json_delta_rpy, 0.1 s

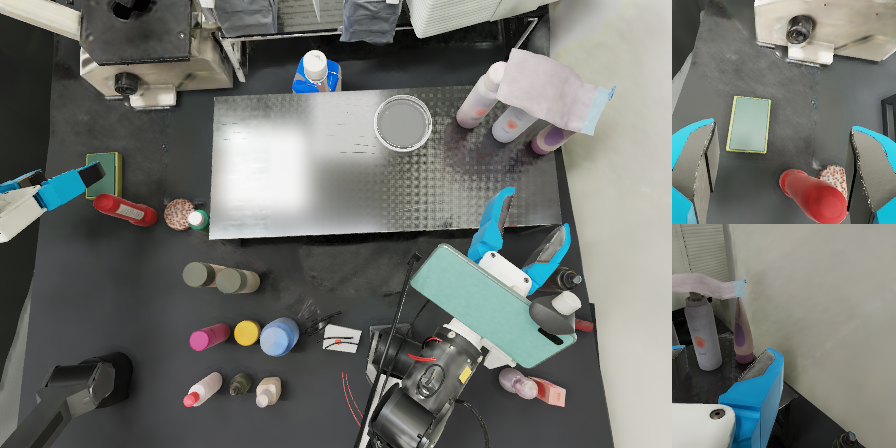R 192 -464 297, 69 -67 -26, -70 -72 0, 74. L 357 247 174, 65 -11 -75, 3 -98 17, 100. Camera 120 -193 855, 15 0 -99, -10 -100 -1

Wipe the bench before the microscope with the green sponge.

{"left": {"position": {"x": 4.3, "y": 6.9, "z": -20.1}, "rotation": {"roll": 1.9, "pitch": 2.8, "yaw": -1.0}, "grip": 0.68}}
